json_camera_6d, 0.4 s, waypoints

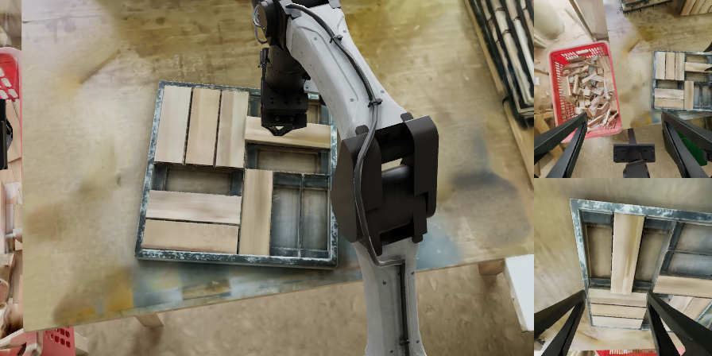R 19 -113 879, -8 36 93, 2 93 -36, 81. L -323 -47 569, -10 -10 99, 99 1 10, 98. Camera 852, 8 -39 -92
{"right": {"position": [0.019, -0.113, 0.879], "rotation": [0.997, 0.009, 0.083, 0.022, 0.931, -0.364], "gripper": 0.081}, "left": {"position": [-0.323, -0.047, 0.569], "rotation": [0.015, -0.995, -0.097, 0.995, 0.005, 0.102], "gripper": 0.098}}

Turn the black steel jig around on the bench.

{"right": {"position": [0.010, -0.108, 0.891], "rotation": [0.997, 0.053, 0.064, -0.023, 0.915, -0.402], "gripper": 0.080}, "left": {"position": [-0.323, -0.047, 0.569], "rotation": [0.015, -0.995, -0.097, 0.995, 0.005, 0.102], "gripper": 0.098}}
